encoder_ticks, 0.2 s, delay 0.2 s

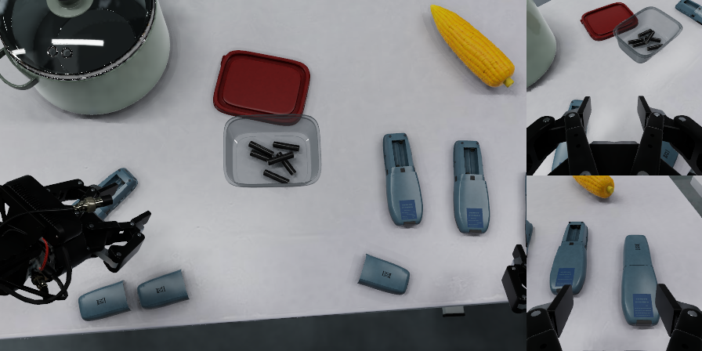R joints -6 -64 27 109 -109 -30 -31, 298 -372 85, 83 -3 -56, -4 -100 0, 75. L joints -87 48 53 -111 88 22 13, 344 204 121, 55 -45 -71, -63 -78 0, 59. Camera 147 11 877, 30 1 -95, 2 -100 -1
1983,1316,2350,3292,806,1706,1693,75,1056,2596,2654,788,3052,2297,2198,59

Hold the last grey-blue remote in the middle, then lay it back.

1945,1314,2344,3245,808,1661,1733,76,1056,2596,2654,788,3052,2297,2198,60
